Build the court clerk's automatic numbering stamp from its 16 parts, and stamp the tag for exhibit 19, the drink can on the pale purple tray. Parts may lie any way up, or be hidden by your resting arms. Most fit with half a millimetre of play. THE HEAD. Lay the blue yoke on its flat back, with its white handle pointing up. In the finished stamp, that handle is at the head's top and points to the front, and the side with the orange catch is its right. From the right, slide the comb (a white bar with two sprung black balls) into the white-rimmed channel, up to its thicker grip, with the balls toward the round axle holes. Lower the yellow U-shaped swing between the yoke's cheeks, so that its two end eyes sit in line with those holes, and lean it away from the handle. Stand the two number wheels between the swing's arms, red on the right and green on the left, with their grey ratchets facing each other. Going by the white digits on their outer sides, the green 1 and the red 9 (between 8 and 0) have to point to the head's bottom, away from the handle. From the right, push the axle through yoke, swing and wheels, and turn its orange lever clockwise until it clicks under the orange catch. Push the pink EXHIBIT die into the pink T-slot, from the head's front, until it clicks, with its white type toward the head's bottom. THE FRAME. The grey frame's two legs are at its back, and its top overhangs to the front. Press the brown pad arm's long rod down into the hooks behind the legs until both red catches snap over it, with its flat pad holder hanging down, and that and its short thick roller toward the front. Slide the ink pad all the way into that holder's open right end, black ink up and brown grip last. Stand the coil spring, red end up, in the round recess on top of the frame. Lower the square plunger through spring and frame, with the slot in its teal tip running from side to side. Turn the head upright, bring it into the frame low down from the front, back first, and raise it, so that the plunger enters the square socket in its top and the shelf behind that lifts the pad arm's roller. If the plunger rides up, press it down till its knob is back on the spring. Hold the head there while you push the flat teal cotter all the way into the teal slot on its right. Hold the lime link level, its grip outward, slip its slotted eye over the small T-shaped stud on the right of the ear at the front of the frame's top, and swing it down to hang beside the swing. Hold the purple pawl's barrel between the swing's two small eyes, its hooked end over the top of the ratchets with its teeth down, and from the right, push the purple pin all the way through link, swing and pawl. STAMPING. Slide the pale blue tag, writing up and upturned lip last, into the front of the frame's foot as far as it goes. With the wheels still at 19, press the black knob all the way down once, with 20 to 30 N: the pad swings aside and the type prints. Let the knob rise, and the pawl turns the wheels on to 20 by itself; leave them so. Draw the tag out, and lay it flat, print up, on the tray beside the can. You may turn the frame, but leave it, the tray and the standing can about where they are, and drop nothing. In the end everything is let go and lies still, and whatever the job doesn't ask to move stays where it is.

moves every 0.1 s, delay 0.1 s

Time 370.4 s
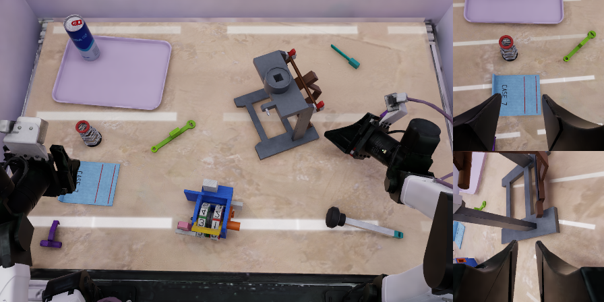C568 R559706346441533574567570522022 L417682320507551586600498493048

R514490492498505490500 L488518533516494502500
R512494495498504492500 L488509529515495502500
R512490496499504492500 L488511529515494502508
R513486497500504491500 L488511530517494502508
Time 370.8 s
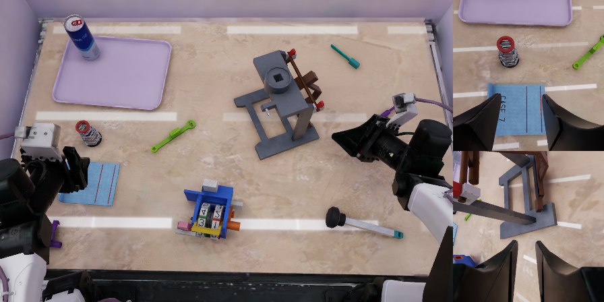C568 R561702343445537575573565521022 L416692326506545589600498494050

R514481498500505490500 L489517530518494502505
R517472493501505487500 L487517531518494502500
R520468488501506484500 L485510533520494503500
R523468481500506482500 L484502536522494504500
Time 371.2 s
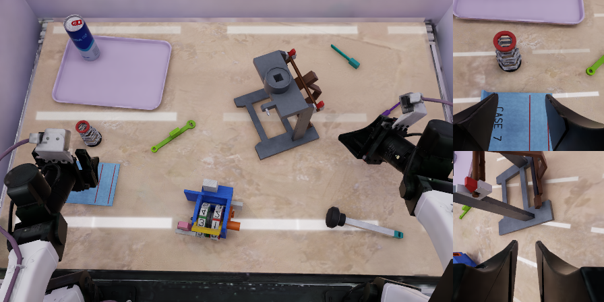C568 R564694339451540577580557521022 L415707331504541591600497496055

R518479485498505486500 L486490530521494505500
R519483483496506486500 L488479529519495505500
R519485481495506486500 L488468530517495504500
R522478476495507484500 L488472531513496503500
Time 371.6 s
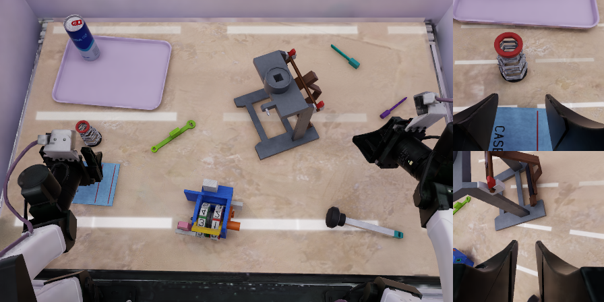C568 R569686333460546579587545518022 L414711337502532595600500498055

R518478483498505486500 L489477526509496502500
R519476483498505486500 L490477521509496502500
R519480480496506485500 L492477515508496502500
R523476476495507483500 L492480512507496501500
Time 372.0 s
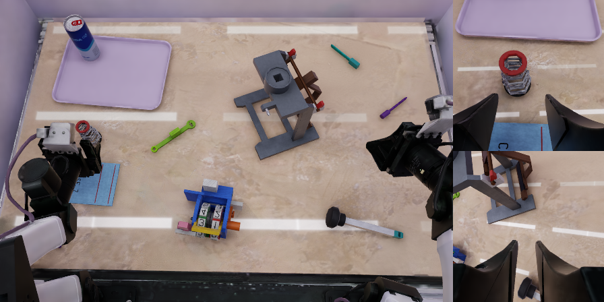C568 R573678326469550581593533516022 L413710341502531595600501498055

R518479482497506487500 L493481511507496501500
R519478480497505486500 L492481511507496501500
R519483478495505486500 L493483510506497501500
R520481477495505485500 L495488507504498501500
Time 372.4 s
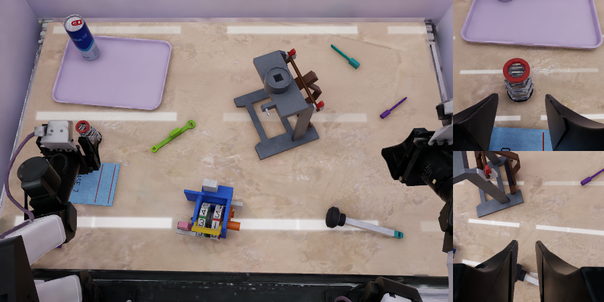C568 R577670320478553582597521512022 L412707343499527596600501500055

R516483483497505488500 L498494503
R514485485497504490500
R512488489497504492500
R512486491498504492500 L501501499
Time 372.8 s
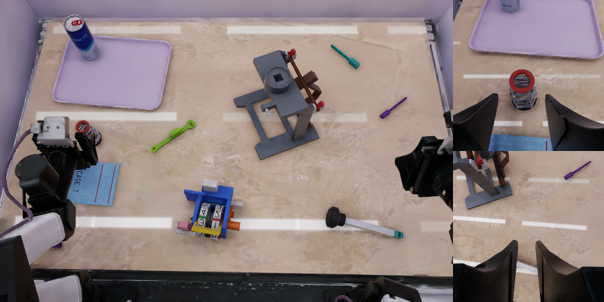C568 R580665314486556582599511510022 L411706344498525597600502502055

R511485493499503493500 L501501499
R510487494499503494500 L501501499
R510488496499503495500 L501501499
R509489497499503495500 L501501499
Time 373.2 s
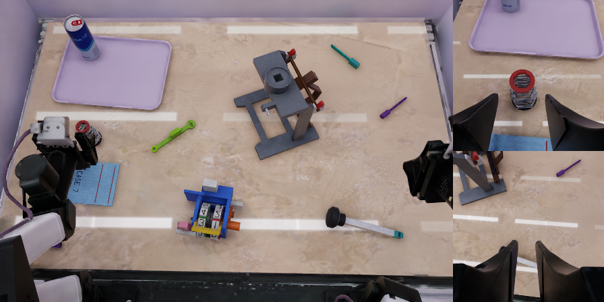C568 R581661311489557582599506509022 L411706344498525597600502502055

R509489498500503495500 L501501499
R509488498500503495500 L501501499
R509489499500503496500
R508491501500503497500
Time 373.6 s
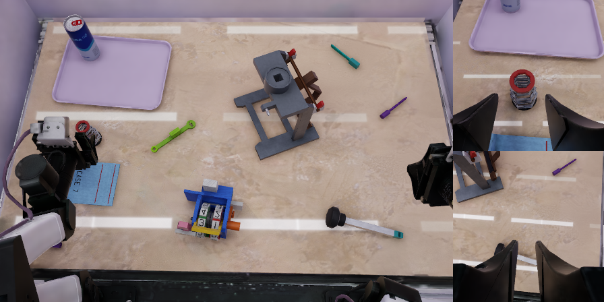C568 R582659309491557582600502509022 L411706344498525597600502502055

R507493503500503498500 L501501499
R506495504500503498500 L501501499
R506494504500503498500
R506494504500503498500 L501501499
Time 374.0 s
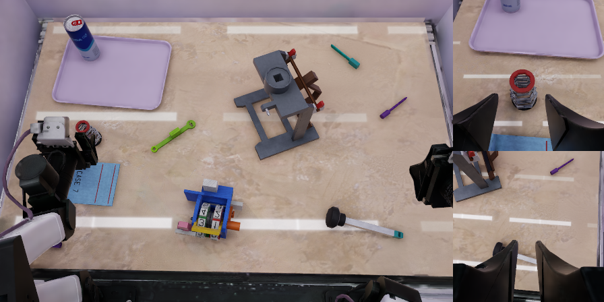C568 R583659309493557582600501508022 L411706344498525597600502502055

R505495504
R503497503
R501500502
R500501502
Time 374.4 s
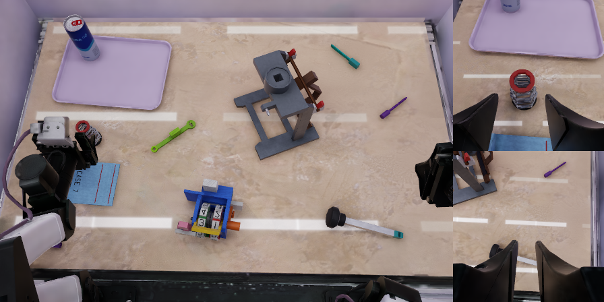C568 R584657309496556583600499506022 L411706344498525597600502502055

hold
R499500501
R498499501
R498499501
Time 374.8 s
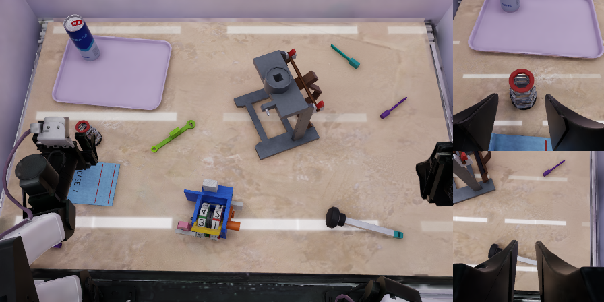C568 R584657309496557582600499505022 L411706344498525597600502502055

R498499501
hold
hold
hold
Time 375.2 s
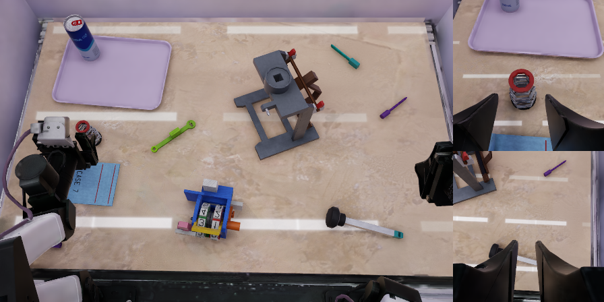C568 R584657309496557582600499506022 L411706344498525597600502501055

L499500505501499500500
L498499510502498499500
L498500514
L496501517502497499500
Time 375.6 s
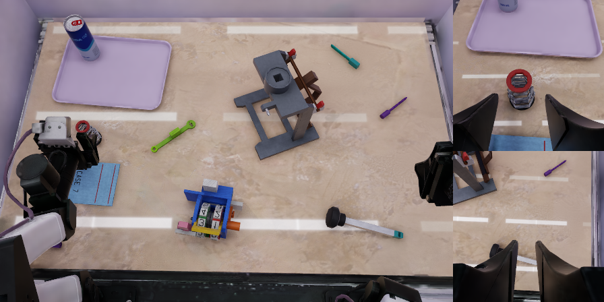C568 R584657309496557582600499505022 L412707345499526597600501500055

L494496516503497500500
L493492516504497500500
L493491516504496500500
L493493516503496500500
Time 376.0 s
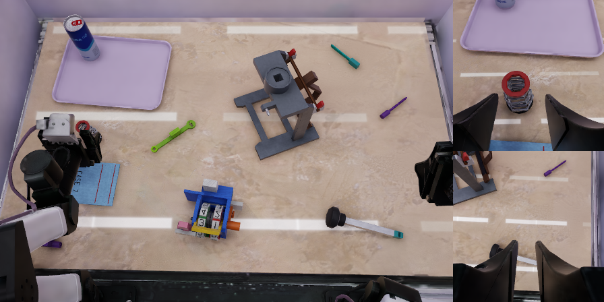C568 R584657309496557582600499505022 L412708347500526596600501500055

L494496516502497500500
L494498515502497499500
L495500514502497499500
L495498512502497499500
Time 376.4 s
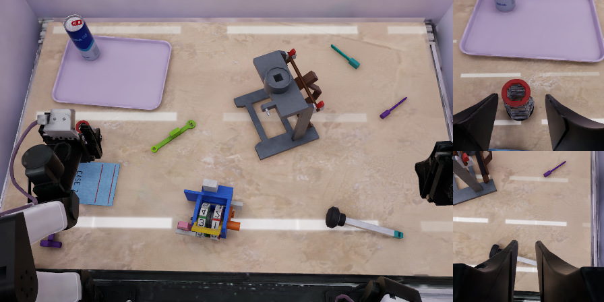C568 R584657309496556583600499506022 L412709350500527596600501500055

L495496510503497500500
L494492509503497500500
L494493509503497500500
L494494508503497500500
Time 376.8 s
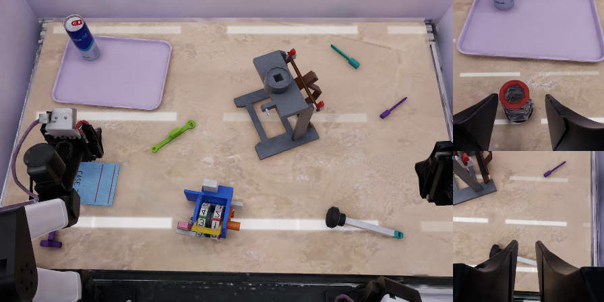C568 R584657309496556583600499506022 L413709350500527596600501500055

L494494508503497500500
L495496506502497500500
L496497504
L498498502
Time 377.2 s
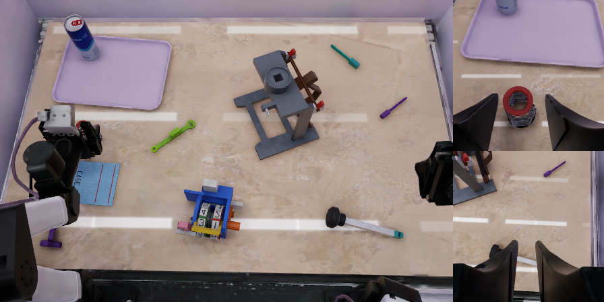C568 R584657309496556583600499506022 L411708352498525597600501502055

hold
hold
L500501500500500499460
L500500500500500500460
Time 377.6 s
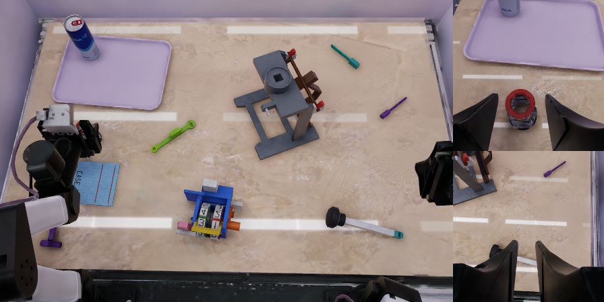C568 R584657309496556583600499506022 L411708352497525597600501503044

L500500500500500500460
L500500500500500500469
L500500500500500500469
L500500500500500500469
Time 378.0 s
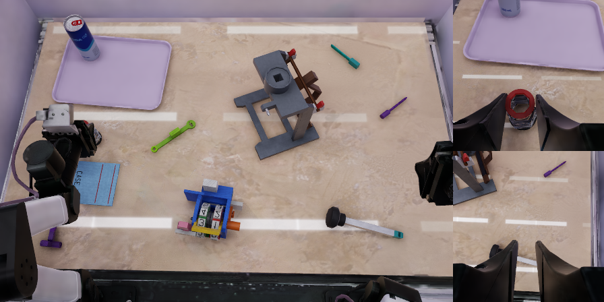C568 R584657309496556583600499506022 L411708352497525597600501503032

L500500499
L501499499499500500490
L501498497498500500490
L501497496497500499490
L501490496497501499490
L501484496
L500473499500501500490
L500468500501501500490
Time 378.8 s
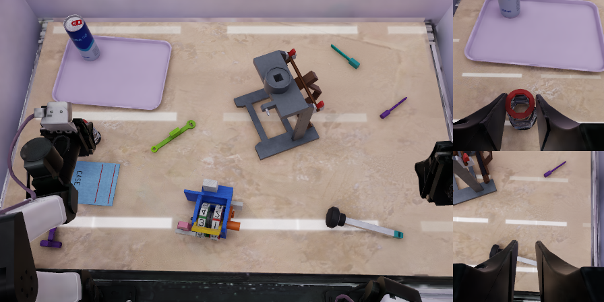C568 R584657309496556583600499506022 L411703352497525597600501503032

L500478499
L501490497
L501503496497500499490
L501507495496501499490
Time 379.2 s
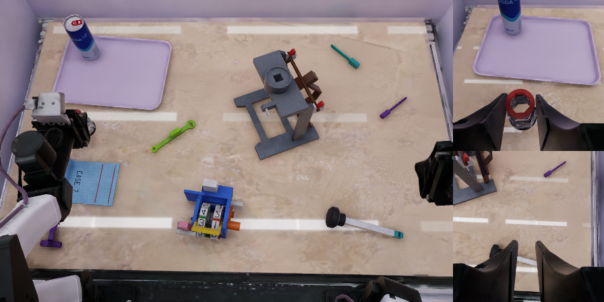C568 R584657309496556583600499506022 L411697353497523597600501503032

L501504496
L501503496
L501501497
L501499498
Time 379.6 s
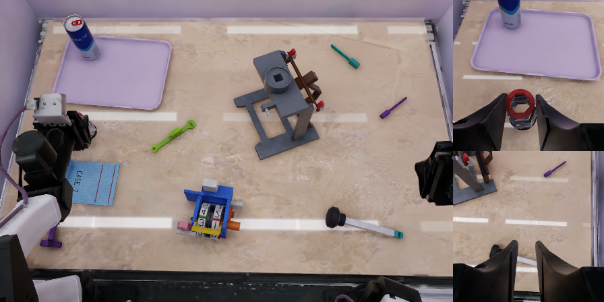C568 R584657309496556583600499506022 L411699353497526596600501503032

L501497499
L501497500
hold
hold
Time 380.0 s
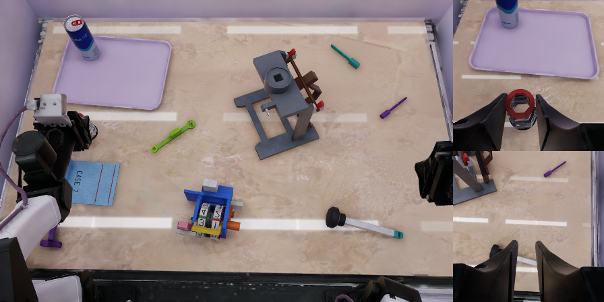C568 R584657309496556583600499506022 L412698352498526597600500502032

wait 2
R499500503502498498500 L510489501
R497501507505496496500 L521479502499502501490
R496502510506495495500 L527472502
R496506512506495494500 L530466504499503501490
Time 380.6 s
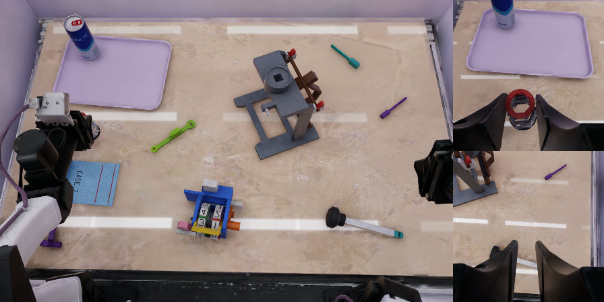C568 R583657311494555584600498508022 L415695352500525597600501499032

R497507512506496492500 L527472502497502501490
R499506512507496491500 L526478501495501500490
R499505513509496490500 L528480501495502501490
R498504515511495489500 L529479501495502501490
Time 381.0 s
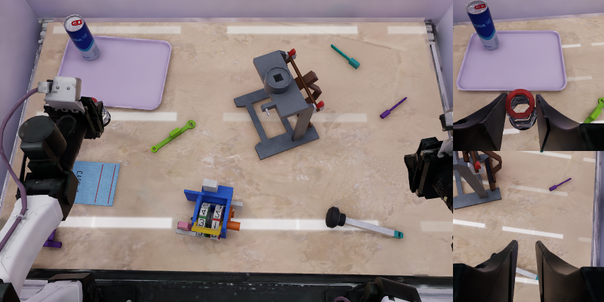C568 R580658314490549587599493515022 L427681354507523597600503492032

R495503516512494489500 L528478502495502501490
R494501517514493488500 L531479503495502501490
R494500518515493488500 L533482504495502502490
R495500517514494488500 L532488504494502502490
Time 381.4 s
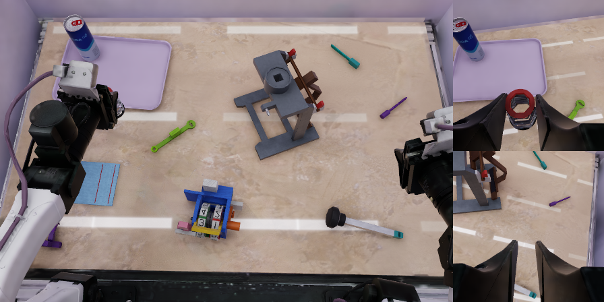C568 R575658318485540590596483524022 L439671355514524596599504485032

R495499517515494488500 L532491505495502502490
R495498518515495488500 L532494506494502502490
R495499518515495488500 L534495506494502503490
R492501518514493488500 L537493507495503503490
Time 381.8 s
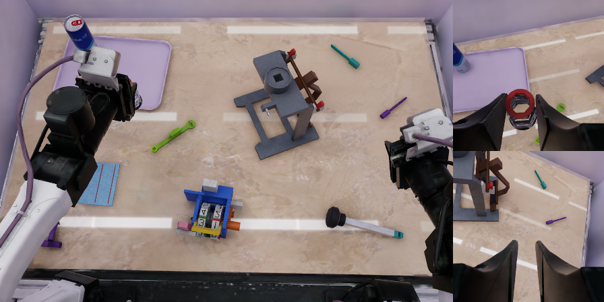C568 R571658322479530593591471530022 L451665356521526594597505477032

R490502518514491489500 L538492507497503503490
R488504518514490489500 L538494508497504504490
R487503517514490489500 L538495508497504504490
R487501517515490489500 L539493508497504504490
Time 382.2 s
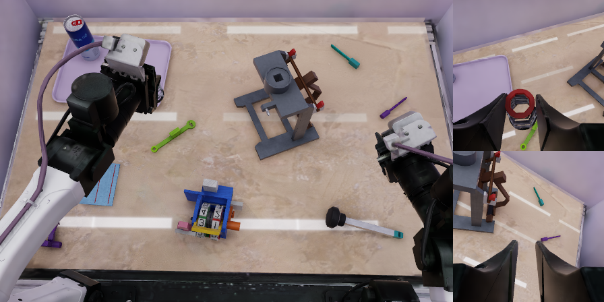C568 R567659327472521594585460534022 L464659357528526592595506470032

R488499516516491489500 L539492508498505505490
R490499516516491489500 L540492507498505505490
R489501515515491489500 L540493508498505505490
R489501515515492489500 L541495508498505505490
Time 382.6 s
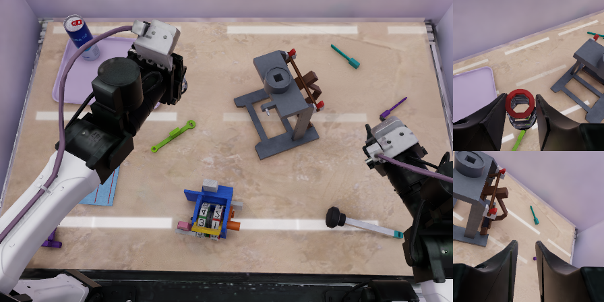C568 R564658331464511593577447536022 L478653359535526590592507462032

R488501514516492489500 L542496508498505506490
R488501514516491489500 L542498507498506506490
R490501513516492489500 L543499507498506506490
R492500513516492489500 L543502507499507506490
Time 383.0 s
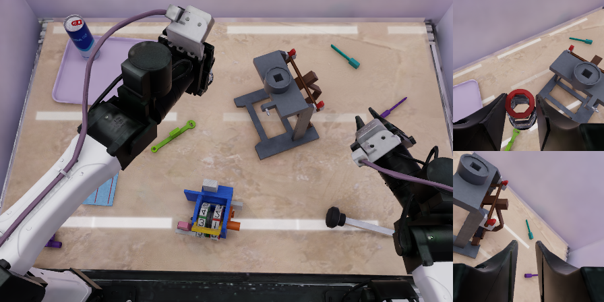C568 R559660336456504590569437536022 L492648360542526587589508455032

R493498511516493489500 L545505506499508505490
R495499511516494490500 L546507505500508505490
R497501509513496491500 L537509504500507505490
R497502509513496491500 L539512504500507505490
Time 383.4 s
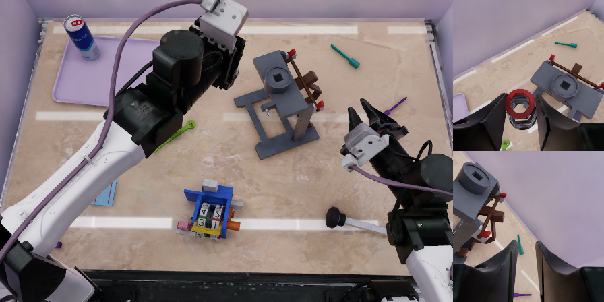C568 R556659339449497586560427533022 L505646361549526583585509448032

R496502509513495491500 L542514505500508505490
R495503510514494490500 L547515506500509505490
R496502510513495491500 L552516506500509504490
R498498508513496492500 L552516506500508504490
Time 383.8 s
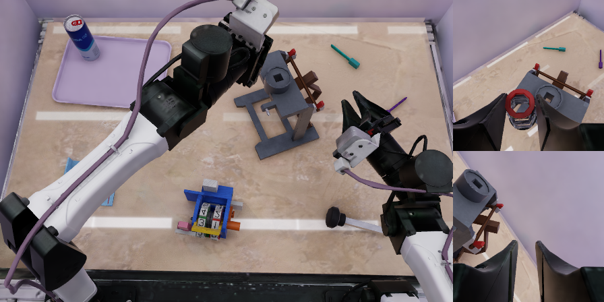C568 R553659343442491581552419529022 L517648363554526580581511442032

R500495506512498493500 L547513506501506503490
R501492507512498493500 L529513503502503501490
R500491509513497493500 L513516501502500500490
R496494514516495490500 L503513501
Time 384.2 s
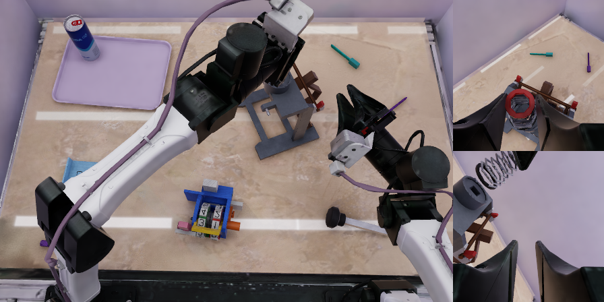C568 R550658345436487576545414523022 L527649364558525577578511438032

R493494517519493488500 L501511501
R491493519522491486500 L500503501
R490491518524490486500
R491489516524491486500
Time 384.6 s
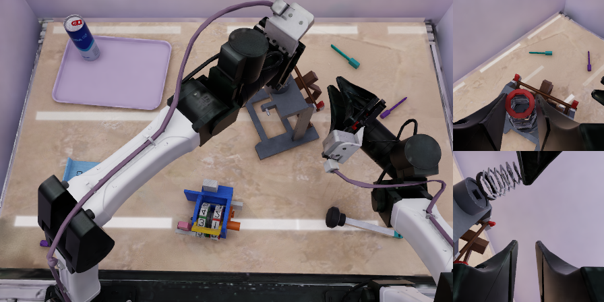C568 R546659351427485566533407515022 L528652364558525577578511438032

R492489514523492488500 L500502500
R495490510519494490500 L500502500
R498493509515496492500
R502497509510499494500 L500499499
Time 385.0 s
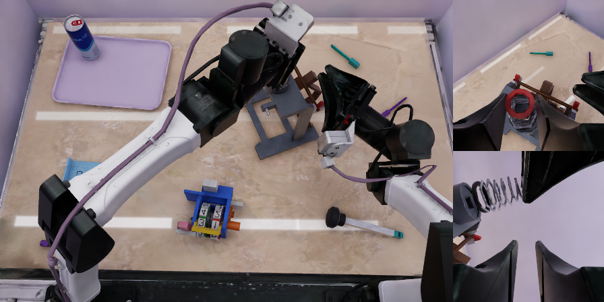C568 R542658354418481554522403501022 L528653364558525578578511439032

R504499510507500495500 L500498499
R505502512505501496500
R505504513504501496500 L499498499
R505505514503501496500 L499497499
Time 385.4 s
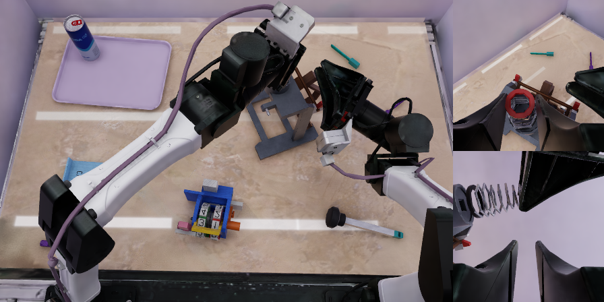C568 R540656356415481550518402494022 L528653364557525578578512439032

R506505511502502497500 L500498499
R508504509501503498500 L500498499
R509505507499504499500
R509505507499504500500
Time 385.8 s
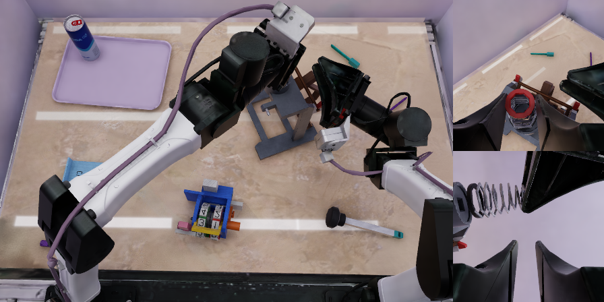C568 R539656357414482547516402491022 L528652364557524578578512439032

R510505507498505500500
R510505507498505500500
R509505507498504500500
R507505506498503501500
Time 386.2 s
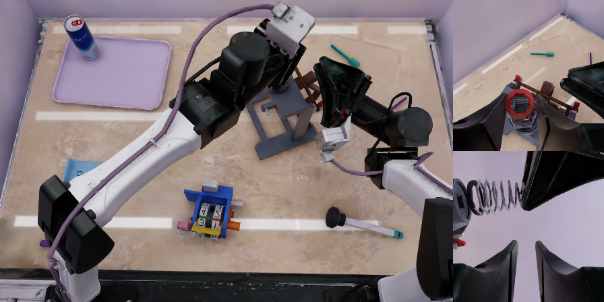C568 R540657358414482549515402490022 L528652364557524578578512439032

R504504505497503501500
R502503503498502501500
hold
hold
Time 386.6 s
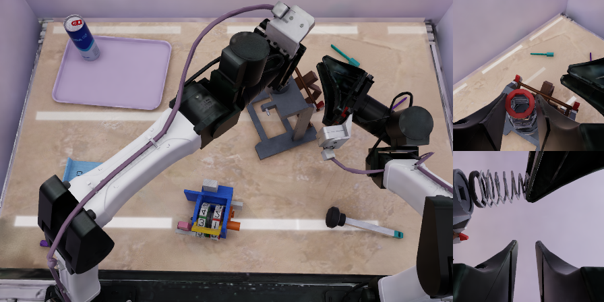C568 R542658359416482551516402492022 L528652364557524578578512439032

hold
hold
R499500498
R499500498
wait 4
L498503501500499500490
L497506503501497499490
L498512502500497499490
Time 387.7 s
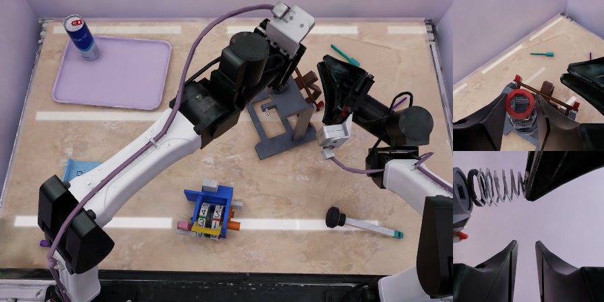C568 R542658359416482552516402492022 L528652364557524578578512439032

L500515502499497500490
L502513501
L504508502
L505508503
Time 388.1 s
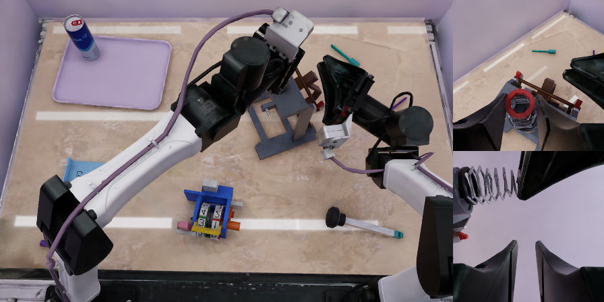C568 R542658359416482552516402492022 L528655364556525579579513440032

L506509502
L508509501
L507507499499501499490
L506505498500503499490
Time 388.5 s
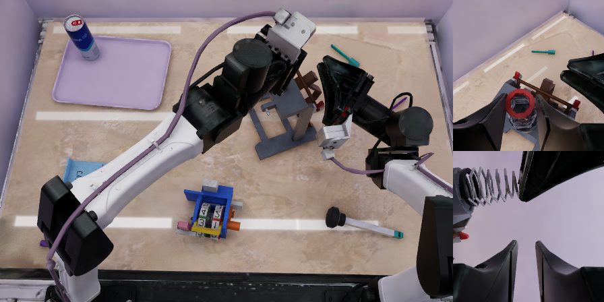C568 R542658359416482552516402492022 L529655363556525579579513440032

L504505500
L503505501
L503505501
L502505501
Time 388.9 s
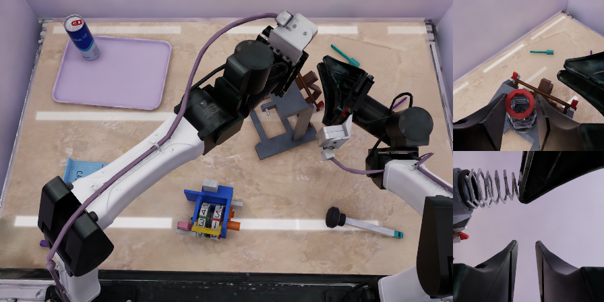C568 R542658359416482551516402492022 L529655362556525579579513440032

L502505501
L502505501
L502504501
L501504501
L501504501
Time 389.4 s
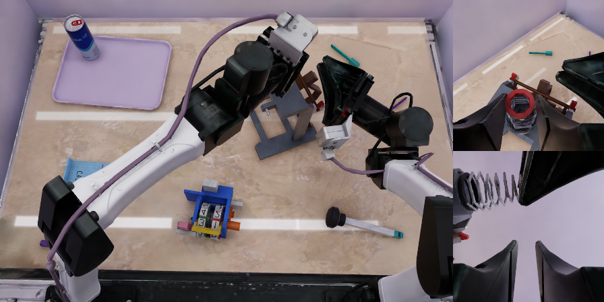C568 R542658359416482551516402492022 L530655362558524578578512439032

L500504501
L500504501
L499504501
L500504500
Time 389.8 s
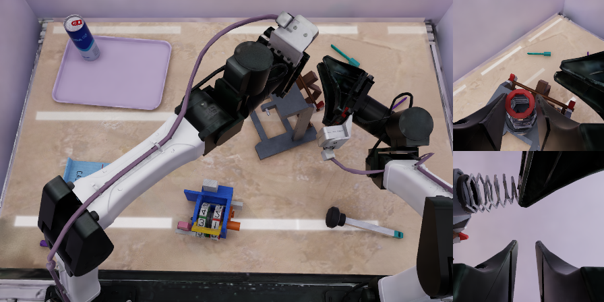C568 R542658359416482551516402492022 L530655362558523578578512438032

L500504500
L500504500
L499504501
L499503501
L500504500
L500499500498499503490
L500495500496499504490
L499484501498499502490
L499474502500499500490
L500480503
L501487503
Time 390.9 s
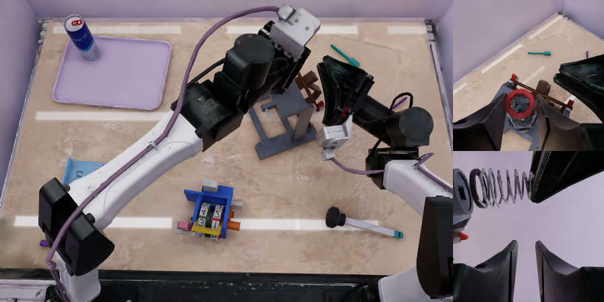C568 R542658359416482551516402492022 L529650362558525578578512438032

L501494503
L502497503
L502495504
L503494504
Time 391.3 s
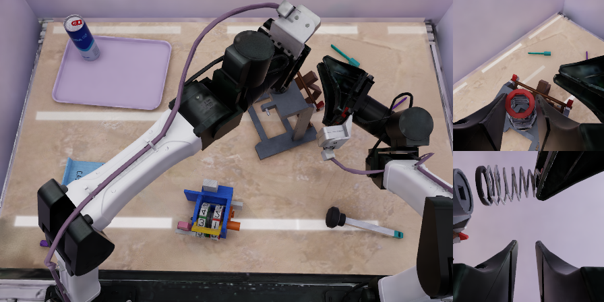C568 R542658359416482551516402492022 L529649361558526577577513438032

L502494504
L501498503
L500501502
L500502501
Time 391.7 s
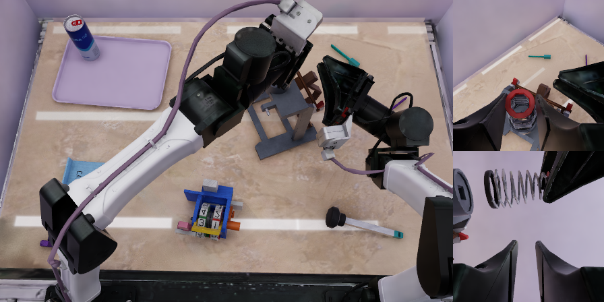C568 R542658359416482551516402492022 L530648362558525578578512438032

hold
hold
L499498500
L500498500
